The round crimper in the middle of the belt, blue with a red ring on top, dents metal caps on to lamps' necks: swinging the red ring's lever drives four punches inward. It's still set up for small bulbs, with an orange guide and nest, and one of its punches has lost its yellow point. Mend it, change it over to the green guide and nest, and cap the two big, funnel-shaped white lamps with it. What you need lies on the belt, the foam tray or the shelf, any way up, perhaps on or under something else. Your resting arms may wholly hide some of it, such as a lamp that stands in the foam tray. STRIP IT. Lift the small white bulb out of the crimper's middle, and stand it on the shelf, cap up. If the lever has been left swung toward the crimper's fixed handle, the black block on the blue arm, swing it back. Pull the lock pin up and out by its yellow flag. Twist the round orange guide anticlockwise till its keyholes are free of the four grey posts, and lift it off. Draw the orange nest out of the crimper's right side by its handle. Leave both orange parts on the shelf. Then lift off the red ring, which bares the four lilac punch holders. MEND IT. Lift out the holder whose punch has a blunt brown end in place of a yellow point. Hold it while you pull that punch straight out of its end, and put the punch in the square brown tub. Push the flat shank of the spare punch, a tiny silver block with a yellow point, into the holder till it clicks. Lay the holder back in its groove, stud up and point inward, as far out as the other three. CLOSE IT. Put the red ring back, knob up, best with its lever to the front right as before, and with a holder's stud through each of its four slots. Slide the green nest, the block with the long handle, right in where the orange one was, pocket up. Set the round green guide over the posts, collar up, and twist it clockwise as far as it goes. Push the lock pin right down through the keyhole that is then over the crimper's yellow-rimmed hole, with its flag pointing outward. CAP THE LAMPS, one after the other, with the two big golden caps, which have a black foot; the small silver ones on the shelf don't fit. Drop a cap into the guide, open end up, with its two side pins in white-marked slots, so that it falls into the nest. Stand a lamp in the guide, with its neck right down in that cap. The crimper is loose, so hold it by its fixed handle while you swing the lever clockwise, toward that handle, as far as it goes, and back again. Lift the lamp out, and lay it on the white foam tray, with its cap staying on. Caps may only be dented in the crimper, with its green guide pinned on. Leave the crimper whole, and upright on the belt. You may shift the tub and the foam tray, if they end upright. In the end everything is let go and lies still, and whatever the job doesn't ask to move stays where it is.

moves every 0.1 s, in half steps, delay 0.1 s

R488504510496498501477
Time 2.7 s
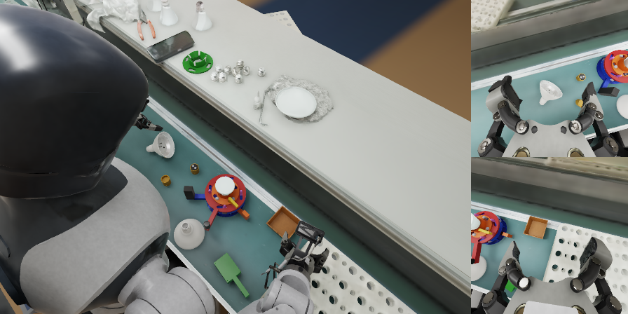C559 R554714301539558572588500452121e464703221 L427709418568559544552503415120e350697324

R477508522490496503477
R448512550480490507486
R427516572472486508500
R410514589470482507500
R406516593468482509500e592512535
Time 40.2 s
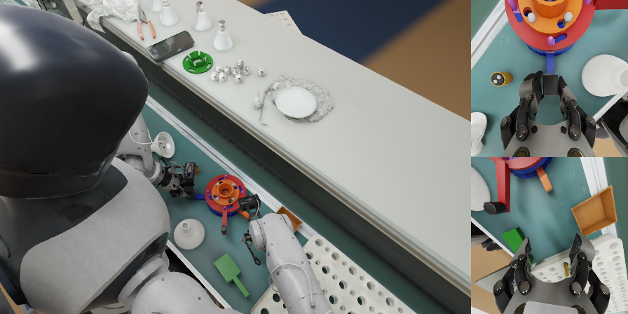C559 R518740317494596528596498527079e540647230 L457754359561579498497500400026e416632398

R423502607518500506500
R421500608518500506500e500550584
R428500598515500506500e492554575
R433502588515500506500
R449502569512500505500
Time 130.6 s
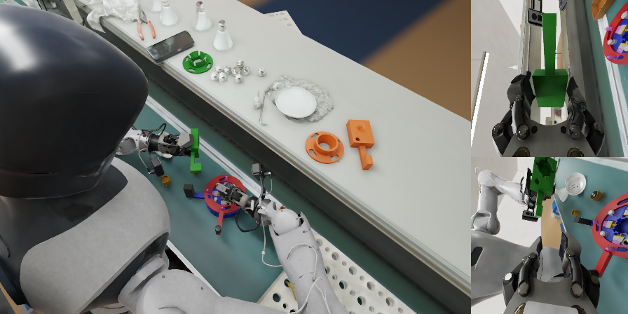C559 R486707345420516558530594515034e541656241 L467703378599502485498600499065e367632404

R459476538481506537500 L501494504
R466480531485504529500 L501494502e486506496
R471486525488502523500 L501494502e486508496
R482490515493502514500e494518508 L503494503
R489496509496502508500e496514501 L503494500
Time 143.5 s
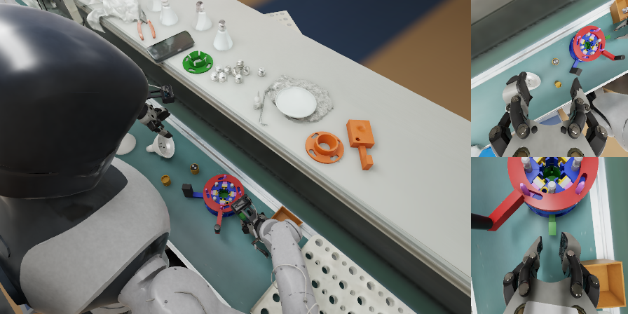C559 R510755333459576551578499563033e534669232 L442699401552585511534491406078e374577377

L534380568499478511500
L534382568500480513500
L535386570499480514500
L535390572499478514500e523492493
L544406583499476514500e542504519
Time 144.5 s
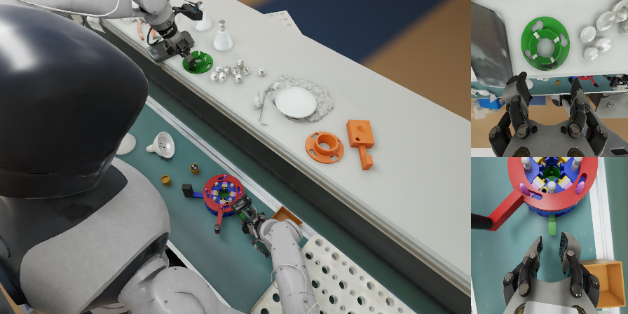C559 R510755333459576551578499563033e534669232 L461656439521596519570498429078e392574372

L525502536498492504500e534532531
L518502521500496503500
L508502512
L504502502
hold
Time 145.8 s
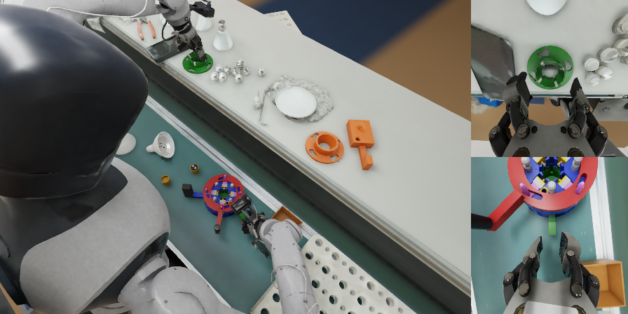C559 R510755333459576551578499563033e534669232 L467662448517597518574500432078e403582380

L504526505
L503510503500500500460
L501504502500500500460
L501500502500500500460
L501502502500500500460
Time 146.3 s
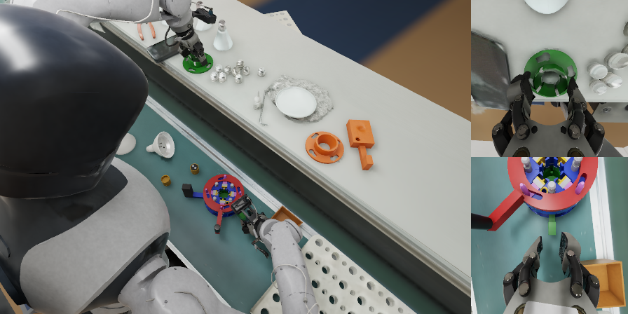C559 R510755333459576551578499563033e534669232 L468667449517597518574499432066e404585382

L500502500500500500460
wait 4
R497484497505500503500 L500484500
R496470493508502506500 L500466500
R496446483515504511500 L500454500
R492426478521506516500 L499450496503502497490
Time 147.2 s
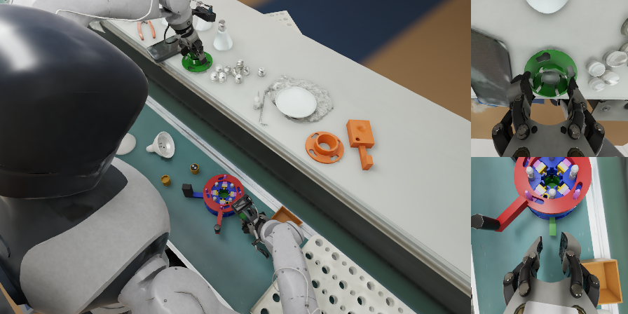C559 R509750333457571555578499562033e534667229 L468664448516597517574499432066e404584381

R497434474519506516500 L494462487503508497490
R499446477513506512500 L486474480502510496490
R497466484509504508500 L461490444504524489490
R497480490507502505500 L439496413506538485490
R499494493 L428498390504544483490e346464463
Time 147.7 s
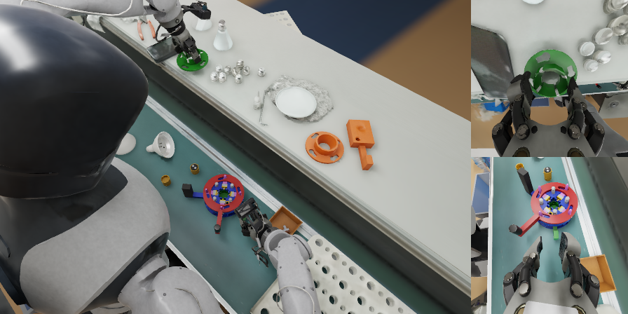C559 R508735329452557566581499559033e533660219 L463659440524595517563498422066e393577376

L429500388506544482490e337488465
L445518382504546481490
L454534384506548482490
L482566398504542486490
L509586411502534487490e460540534
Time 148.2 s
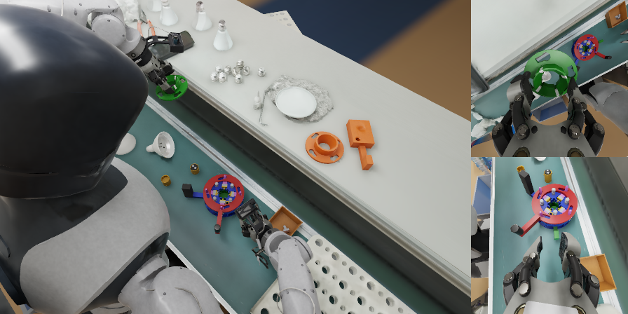C559 R508735329452557567581499559033e532659218 L449666412543590508524497403066e361576370

L525604424501530492490e495544559
L537610429501526492490
L543610433500518497490
L544610429497510503490
L550608426496498508490e602542565
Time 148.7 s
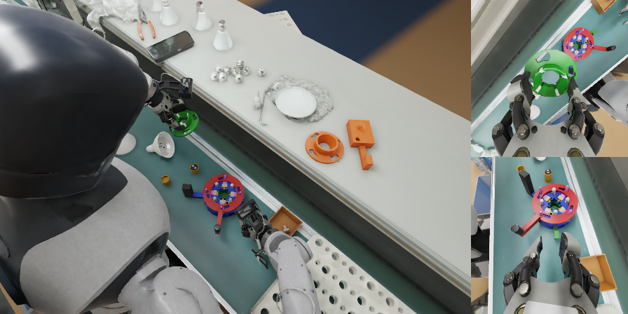C559 R508735329452557567581499559033e532659218 L457691395551586501503499400066e367585383

L552606425496490511490e616552559
L561600420493482514490
L563598423493476516490
L566596420494474515490
L566596420496472517490
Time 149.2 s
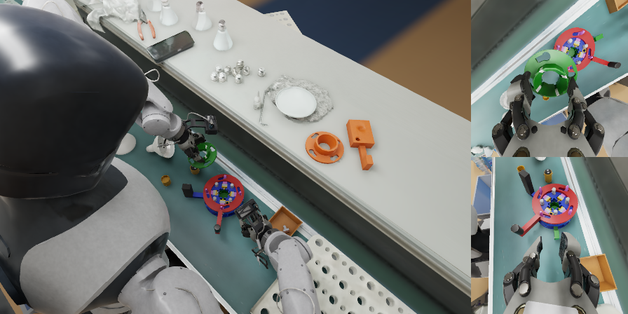C559 R508735329452557567581499559033e532659218 L472717378540591507522498402066e398598394

L565592422493474516490
L564586427493476514490e604604480
L553572442496478511490e583584472
L544560450496482508490
L530544470498490507490
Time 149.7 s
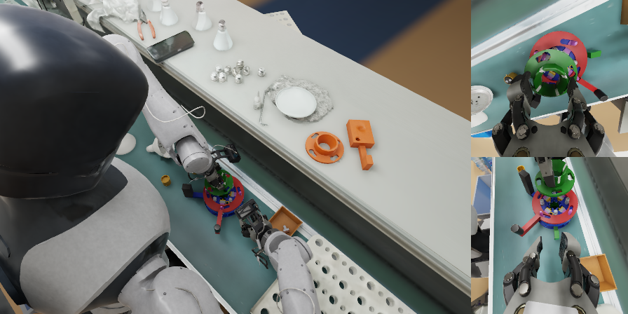C559 R508735329452557567581499559033e532659218 L486738362525596512544499410066e426620390

L519534482498494504490
L509524495e531496471
L504518499e530484470
L502506512
L503500510
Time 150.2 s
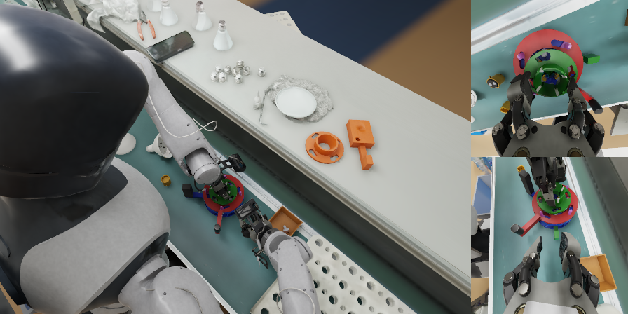C559 R508735329452557567581499559033e532659218 L489746358522597511548499412066e434624384

L504496505
L504496505
L504496505
L503498503
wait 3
L500500503
L500502503503498500490
L500504503
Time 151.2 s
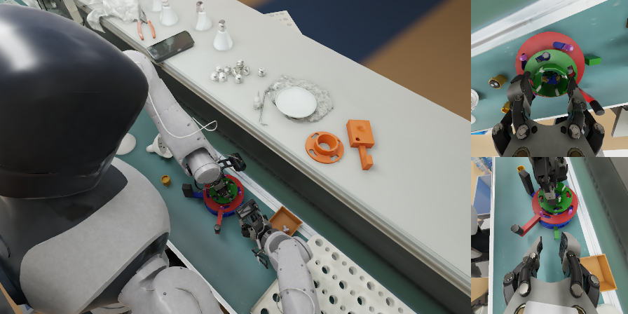C559 R508735329452557567581499559034e532659218 L490746359522597513548500413066e434624383

L497508497e517488480
L497510497e519484476
L500506506
L501508507
L500510503
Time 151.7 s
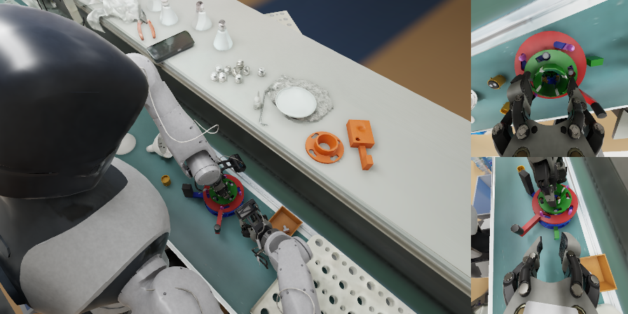C559 R508735329452557567581499559034e532659218 L490747359522597513549501413066e437622380

L497514500
L497516500e512502487
L498512501500504500490e513496484
L500506503501508502490
L500502503501510502490
